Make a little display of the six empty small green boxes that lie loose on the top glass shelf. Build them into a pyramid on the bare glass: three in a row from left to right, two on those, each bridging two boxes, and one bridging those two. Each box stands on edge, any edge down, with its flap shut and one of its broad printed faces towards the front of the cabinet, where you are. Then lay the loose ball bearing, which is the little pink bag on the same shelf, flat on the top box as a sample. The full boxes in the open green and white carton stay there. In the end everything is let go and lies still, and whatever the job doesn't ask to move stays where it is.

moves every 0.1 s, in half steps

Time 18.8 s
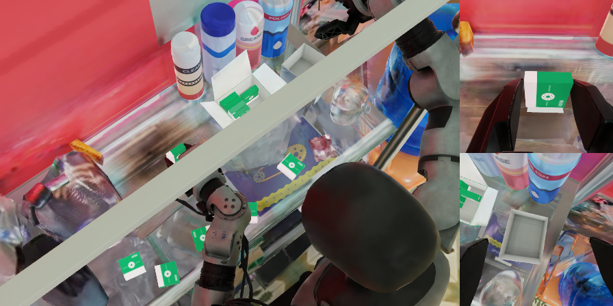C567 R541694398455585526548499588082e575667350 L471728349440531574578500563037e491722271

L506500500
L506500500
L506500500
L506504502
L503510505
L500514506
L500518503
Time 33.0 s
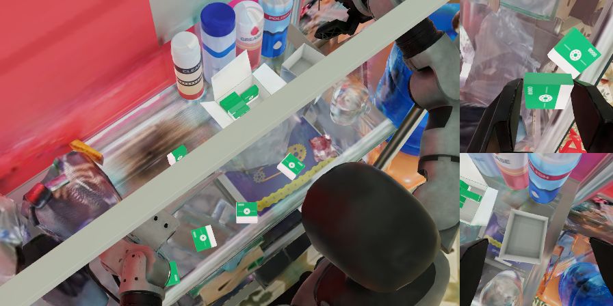C567 R541694398455585526548499588082e575667350 L462728296506599511583501444037e472672250

L524488546532474478500
L522490551534474479500
L522492551534472482500
L521492552536470483500
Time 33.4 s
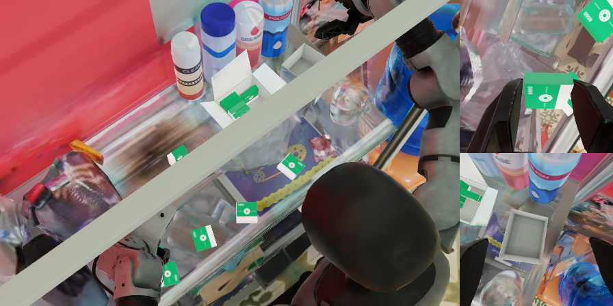C567 R541694398455585526548499588082e575667350 L466727304513594532591501458037e472672249

L520492551534470484500
L518494552534470484500
L517494551534470487500
L517494551535468490500
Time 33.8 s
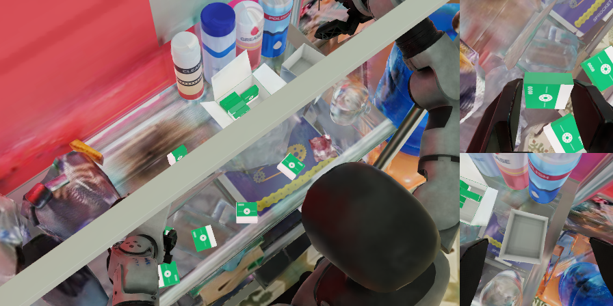C567 R541694398455585526548499588082e575667350 L468727312512584552597501477037e472673247

L514494551535468493500
L513496550535468493500
L508496546534466494500
L505498544534466494500
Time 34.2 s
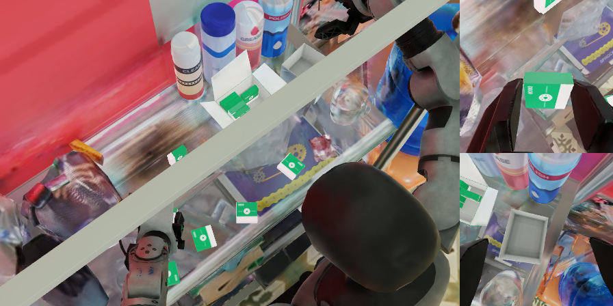C567 R541694398455585526548499588082e575667350 L469727320501572569600502496037e472675247

L503498542532464496500
L502500541533464499500
L497498537530464502500
L494498535529462503500
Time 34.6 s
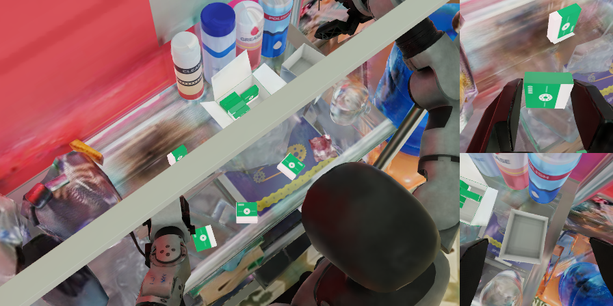C567 R541694398455585526548499588082e575667350 L469727327485558580598501518037e471679249

L490498531527462505500
L488498527528462508500
L484496525527462512500e498558527
L483496523524462512500e501562530
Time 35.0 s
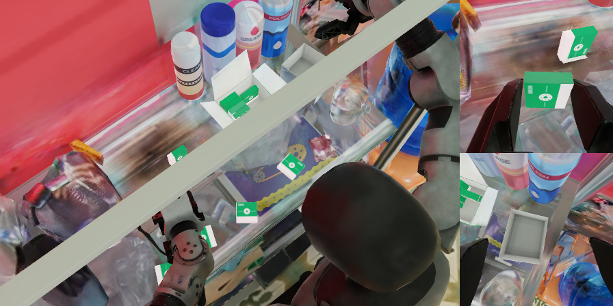C567 R541694398455585526548499588082e575667350 L469729332465547581592499539037e470687254

L481488516518472510500
L479480516518474513500
L482490511514474512500
L487496512515476510500
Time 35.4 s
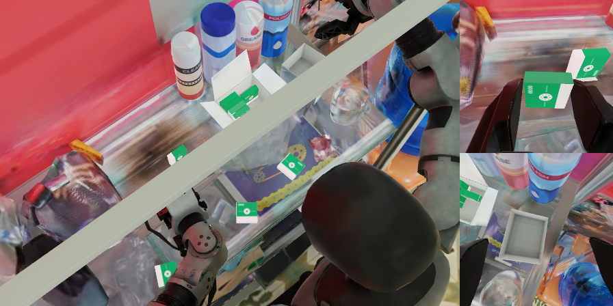C567 R541694398455585526548499588082e575667350 L466728335450537578584500554037e470695259

L482496509511478509500
L484498510509482508500
L487496510506488508500
L490496505505492507500
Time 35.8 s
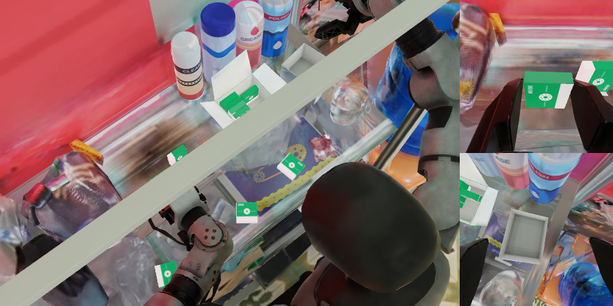C567 R541694398455585526548499588082e575667350 L464728337441532574579500562037e471699263

L493496502
L499496502
hold
L502496501
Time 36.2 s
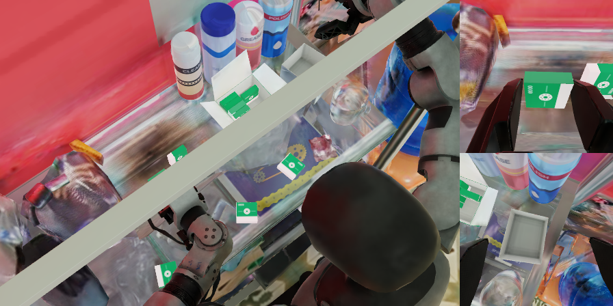C567 R541694398455585526548499588082e575667350 L463728337440531574578501563037e471699263

L502496501
L502496501
L502496501
L502496501
L502498501
L503498500
hold
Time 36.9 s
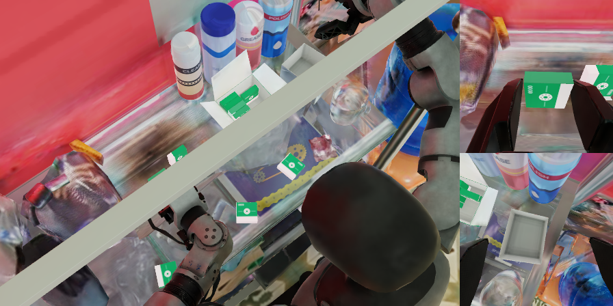C567 R541694398455585526548499588082e575667350 L463728337440530574578501563037e472699263

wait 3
L495500512
L489500522
L484504525
L483510523500500497500
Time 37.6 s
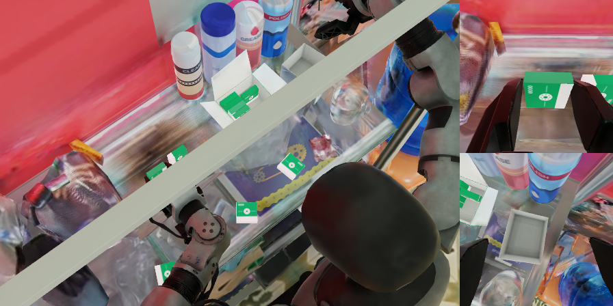C567 R541694398455585526548499588082e575667350 L462728340440529575578501562037e472700265

L488514514
L492516509
Re505488497 L496514505
Re505486497 L496514502
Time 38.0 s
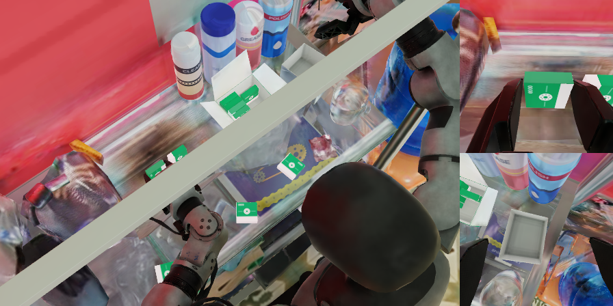C567 R541693398454585526548499588082e575666350 L462730342441530575578500562037e472701266

L497510500
R500504500 L497508500
L497504500499500502514
L498504499499500502506
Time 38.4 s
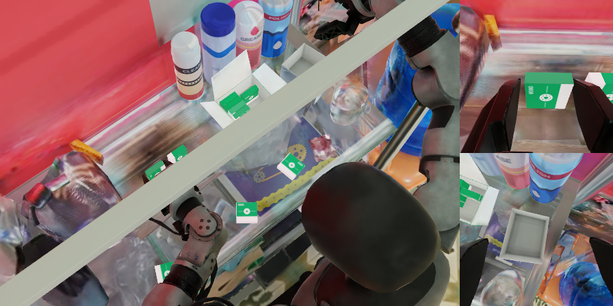C567 R541694398455586525548499588082e575665349 L461731342441530575578499562044e473701267

L500502500
hold
hold
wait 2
L503500497
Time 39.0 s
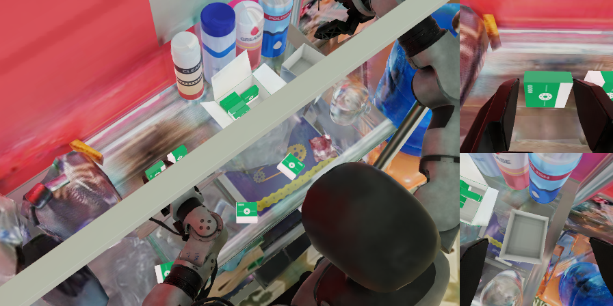C567 R541694398455585526548499588082e575665349 L461731342441530575578500562044e473701266

L505498491
L514492483
L519490477
L521490476497504500500
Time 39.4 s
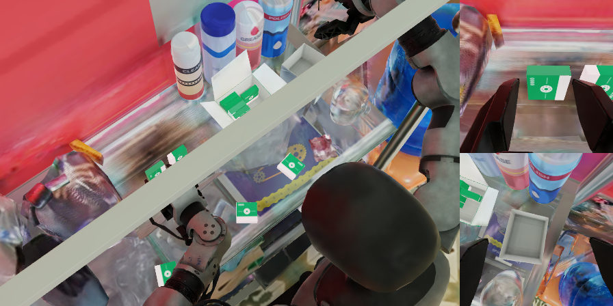C567 R541694398455585526548499588082e575665349 L463730339440530575578500562044e472700264

L521492476494510500500
L519492474486522504500
L519494474480532504500
Re504490495 L521496473476538503500
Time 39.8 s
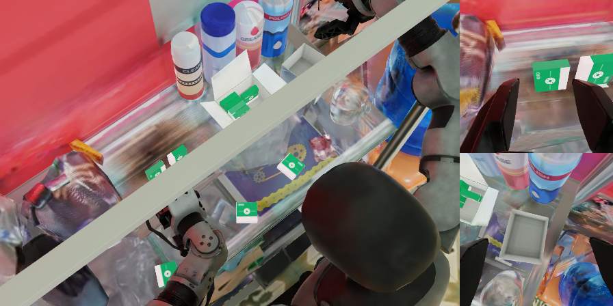C567 R541693398455585526548499588082e575665349 L465727335449533579585508552044e470694259

Re504488495 L525500471473540501500
R491506489497492497478 L524500468472540502500
R481514479497486495478 L524500465472540502500
R467518461495474490488 L522502461472538502500
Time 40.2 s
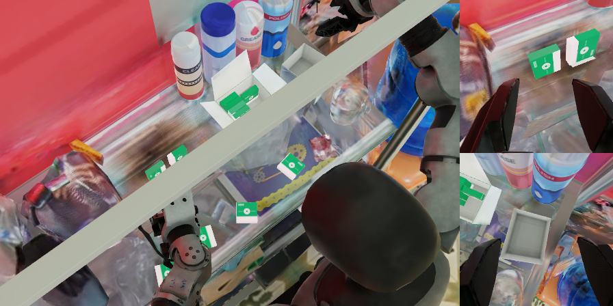C567 R539694396455586524543498590061e575663349 L467725329466543584594519528044e470684251

R455522445493462489500 L519502459473538501500
R455528438493460486500 L518502457473538501500
R456530434495458485500 L515502458473538504500
R459534431493458484500 L515498460473540504500
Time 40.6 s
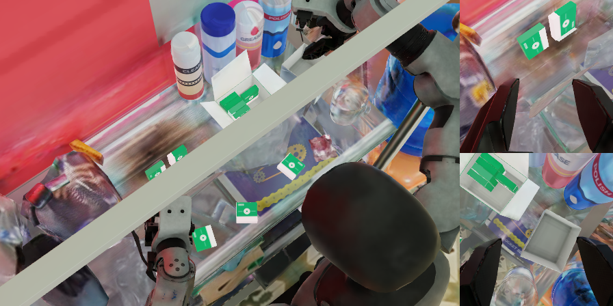C567 R532698386458590511521498598060e575664349 L469724322484556582597523503044e473676243

R465538430494458482500 L511496459474540506500
R472540428496460480500 L508496457474538506500
R474540428497460482500e496496499 L504498456474536506500
R480544428498460480500e493496499 L501498459474536506500
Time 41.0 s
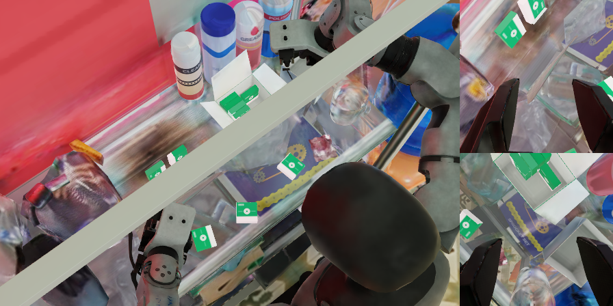C567 R527704374467595499496500600060e573665349 L472723315502567574594525475044e476672239

R484546429498460480500 L498498459475536508500
R489548430503462479500 L497498458475536508516
R490548431503462479500 L494498458475536508516
R496548434504464477500 L494498461475534508509
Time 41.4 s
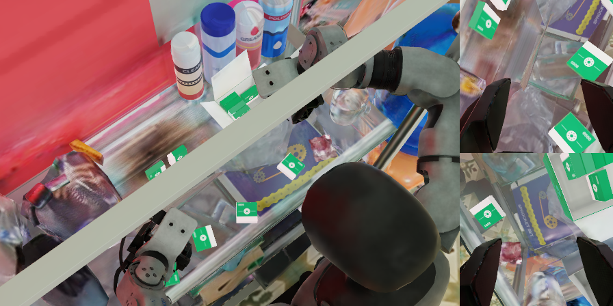C567 R525712362481598494472501596060e571665350 L473722309515577561583523450059e478671238

R499548436507464477500 L493498462475534508500
R502548442509466477500 L494498466477534509500
R504550446511466475500 L493500468477536509500
R506548453512468476500 L496502471475536508500
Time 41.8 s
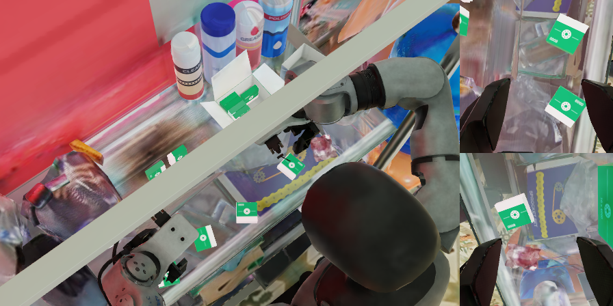C567 R525721351497600495451503587060e565667350 L473722303523586545568518429059e477671239

R507542461514470478500 L494502474478534507500
R504528477512482486500 L493502484485522505500
R504524483513484488500 L493504486486520504500
R502522486513484488500e467496490 L495504488486520504500
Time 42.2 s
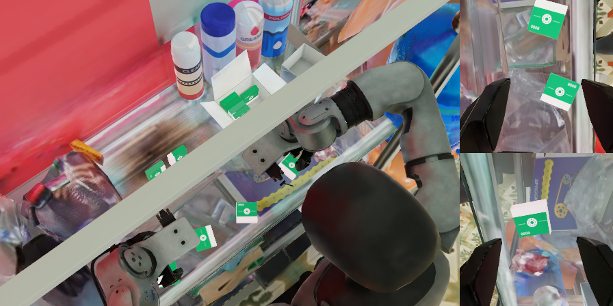C567 R526726346508600503439502579060e559668349 L473723300527591531555512417059e475672241

R503522484513482485500e465494489 L495504488486520504500
R505516488506490490500 L494502492492512503500
R506516492508492491500 L497502495493512502500
R502514494508490491500 L497502495492512501500
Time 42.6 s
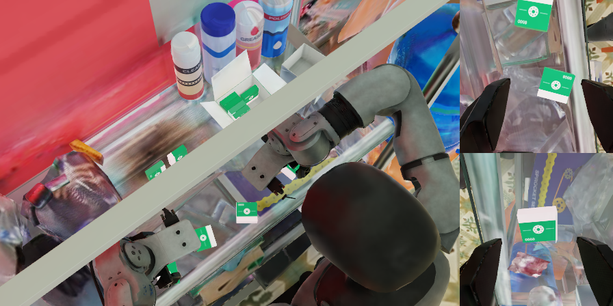C567 R527729344514599509433503574060e554668348 L472724298528593522546508411059e474673243

R504516493510488488500 L497504495490514502500
R501514496512488489500 L495504496490514502500
R500510500511492493500 L495504496493510502500
R499508502511492493500 L497504497492512503500
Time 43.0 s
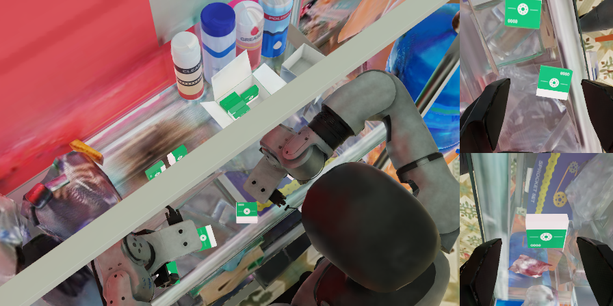C567 R528731343520597515428504569060e549669346 L472725298528595515537504407059e473674246

R499510502512490492500e476490485 L497506497490514502500
R497506503510492495500e480488486 L497504497493510502500
R503504500 L495502496
R503504500 L497500497
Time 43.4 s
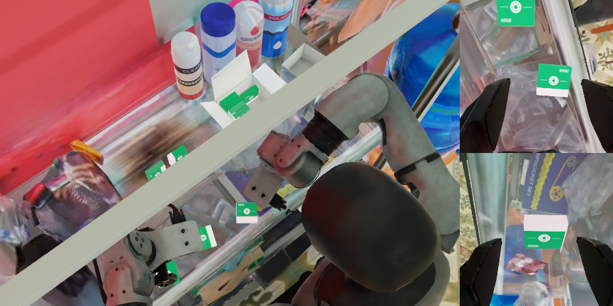C567 R527732343522595521425503566060e547667344 L472726297527596510531501405059e472675247

hold
hold
R498512506
R497522513500504500500
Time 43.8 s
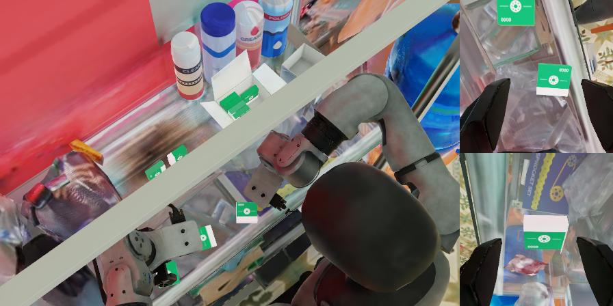C567 R528733343522595520425503567060e547668344 L472726297526596510531501405059e472675247

R495528512
R494526508
R495520503
R496516502
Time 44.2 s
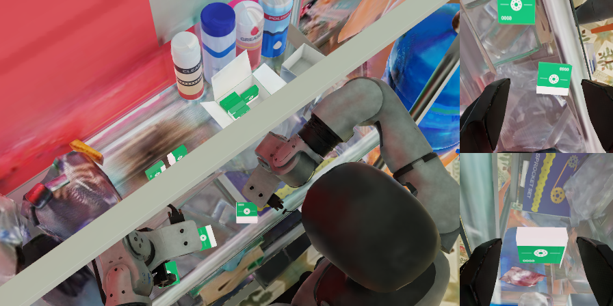C567 R527737344523595520426503568060e546671344 L472726297526596510532501405059e472675247

R499510502499500502495
R499506502500498500495e497494497
R499502502500498500490e497492497
R501500498500500500490
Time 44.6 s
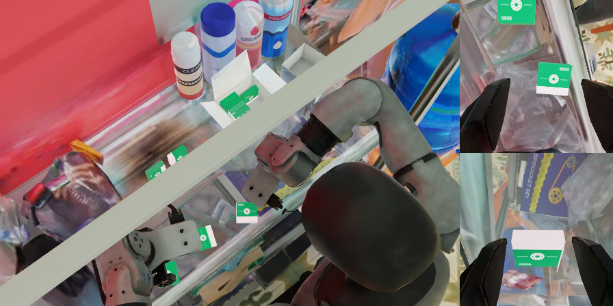C567 R527738345522595521426503567050e546671344 L472726297527596510532501405059e472675247

R500502497499502502490
R498502499500500500490
R500502497498500499490
R500500497498500499490
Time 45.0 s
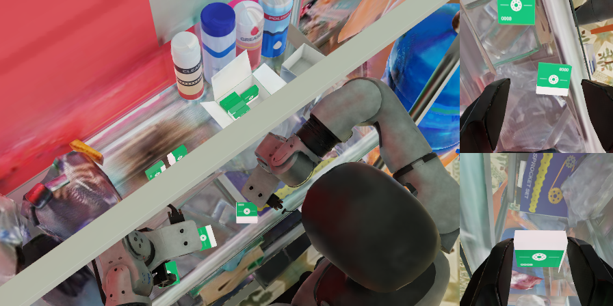C567 R527738345522595521426502567040e546671344 L472726297527596510532501405059e472675247

R500500497497500500495
R500502497497500500495
R498486496497502503495
R495470496495504503505
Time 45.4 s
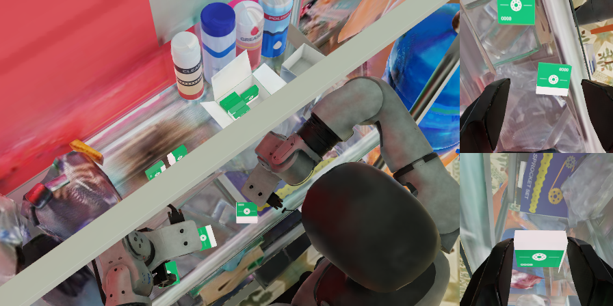C567 R527737345521596520426502568040e546670344 L472726297527596510532501405059e472675247

R497474495495502503500
R497490495
R500500494
R498500496
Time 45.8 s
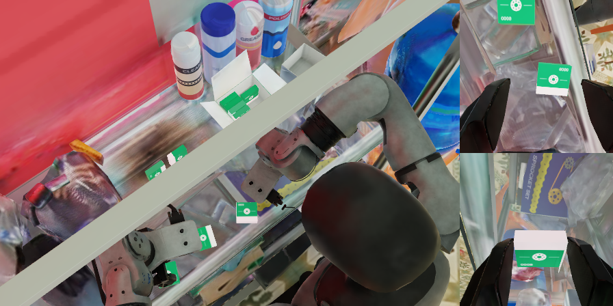C567 R526735345520596519427502568040e547668344 L472726297527596510532501405059e472675247

R498500496
R498500496
R498500496
R498500496
R498500496
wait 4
R495490496491508511500
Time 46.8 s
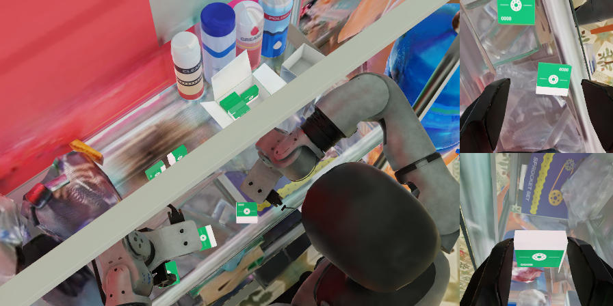C567 R526734344520597517427503568040e548668345 L472726297527596510532501405059e472675247

R490480497480518520500
R482474493474522528500
R475476489474520530500
R469478487476522532500
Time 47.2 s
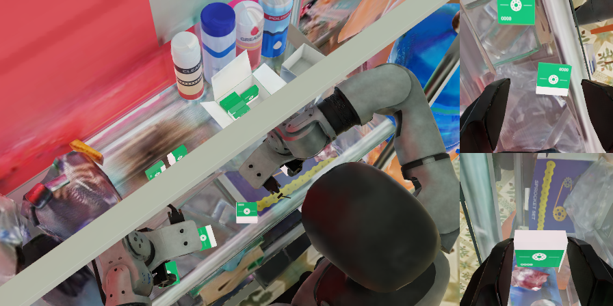C567 R524731344507600502437503578040e556668348 L472726297527596510532501405059e472675247

R465478489477524533500
R462480492479526534500
R461480493480526536500
R458482493483526535500e530512508
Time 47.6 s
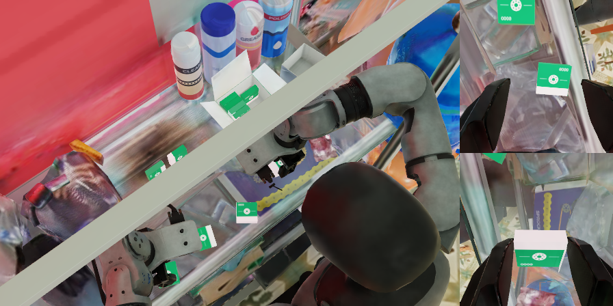C567 R519729342487599490450503587040e562671350 L472726297527596510532501405059e472675247

R457482495484528537500e527512505
R457484495484528537500
R460488495486530535500
R457486498490530536500
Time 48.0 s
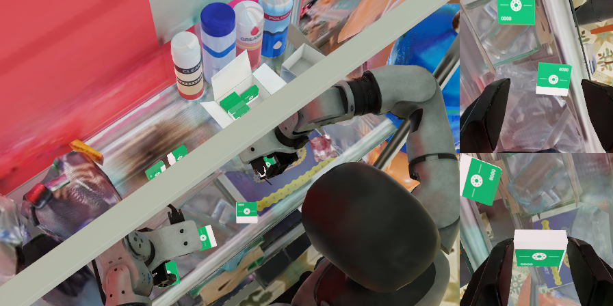C567 R513729341466593486466502594040e566675351 L472726297527596510532501405059e472675247

R456484499492532538500
R456484502494532537500
R456484502494532537500
R458484503497534537500
